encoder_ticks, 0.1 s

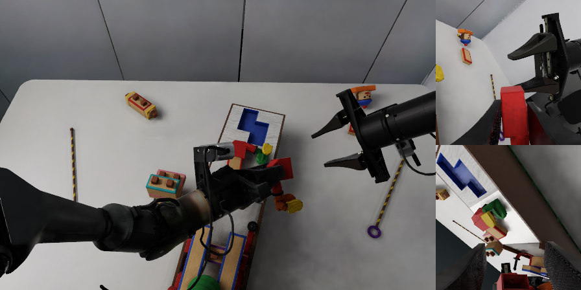R joints -6 90 -58 46 66 26, 306 -191 185, 15 65 -75, -76 -41 -51, 51. L joints -57 103 -36 0 -56 -55, 251 -84 189, 53 -84 -12, -44 -40 80, 21. Camera -35 5 665, 58 1 -81, 1 -100 0
1982,3073,1384,2576,2794,2348,51,1394,3224,1634,2050,1407,1427,21

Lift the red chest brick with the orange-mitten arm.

1996,3211,1210,2367,2753,2335,50,1394,3224,1634,2050,1407,1427,7
